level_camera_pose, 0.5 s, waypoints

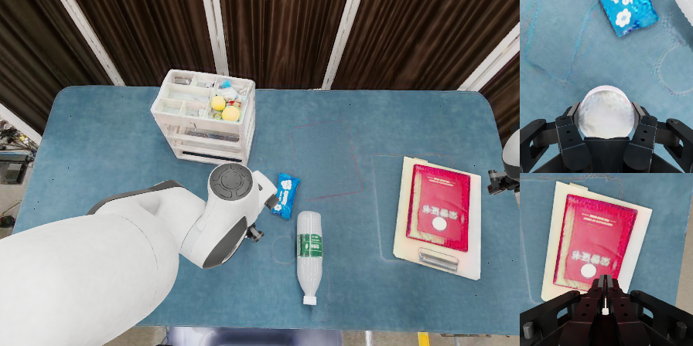R 531 675 234, 0 100 0, 100 0 -2, 1. L -47 803 178, 0 100 1, 69 1 -72, 56. Camera 864, 0 93 37, 100 0 0
R633669308500600500600500498001 L488701295500600501569501428056

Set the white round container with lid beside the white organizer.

L469701307500600500569500428017
